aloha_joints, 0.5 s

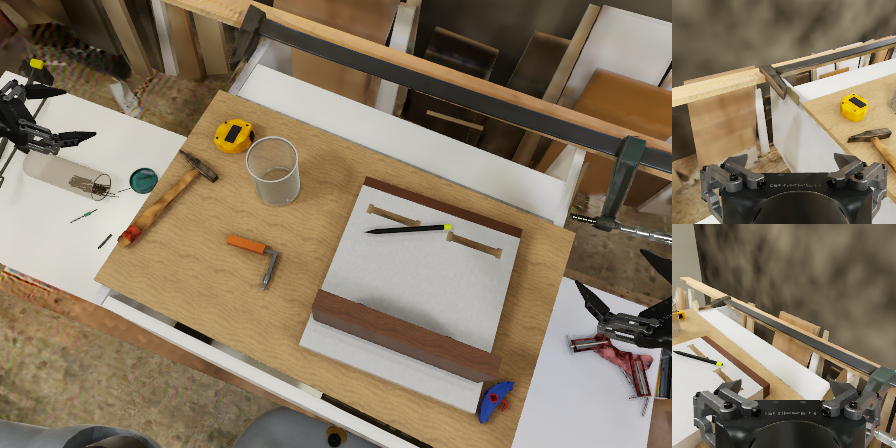R joints -73 -8 49 111 87 -28 -32, 502 -235 517, 62 69 -39, 75 -66 3, 102. L joints 147 -18 -133 -80 -45 38 73, 422 596 473, 74 -37 -56, -45 -89 0, 102. Camera 167 18 1161, 34 15 -93, 42 -91 0
[2.573, -0.318, -2.325, -1.402, -0.791, 0.668, 1.281, 1.00, -1.277, -0.132, 0.854, 1.933, 1.520, -0.494, -0.552, 1.00]

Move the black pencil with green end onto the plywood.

[2.573, -0.318, -2.325, -1.402, -0.791, 0.668, 1.281, 1.00, -1.052, -0.387, 0.630, 1.788, 1.503, -0.421, -1.025, 1.00]
